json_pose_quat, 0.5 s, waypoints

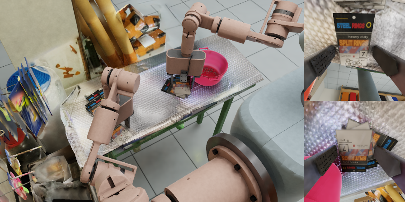R 519 -100 27, 0 0 -100, 59 81 0, 78. L 455 243 16, 0 0 -100, 22 -98 0, 81. Camera -88 414 959, 51 -31 -80, -51 -86 0
{"right": {"position": [0.519, -0.100, 0.027], "rotation": [0.001, -0.311, -0.951, -0.002], "gripper": 0.078}, "left": {"position": [0.455, 0.243, 0.016], "rotation": [0.001, 0.994, 0.111, 0.000], "gripper": 0.081}}

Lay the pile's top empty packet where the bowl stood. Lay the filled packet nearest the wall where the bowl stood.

{"right": {"position": [0.517, -0.101, 0.022], "rotation": [0.001, -0.311, -0.951, 0.001], "gripper": 0.076}, "left": {"position": [0.455, 0.243, 0.011], "rotation": [0.000, 0.994, 0.111, -0.001]}}
